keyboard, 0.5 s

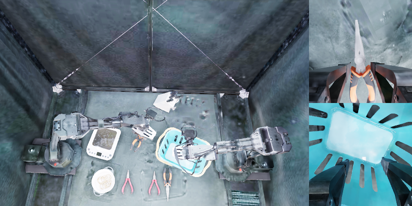R 175 1147 249, 1 99 17, 100 0 -4, 52. L -56 1183 358, -2 100 0, 85 2 -52, 33. Camera 1255, 1 90 43, 100 -1 0

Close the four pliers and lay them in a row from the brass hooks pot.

R> r1 L> f1 s5 e3 x33
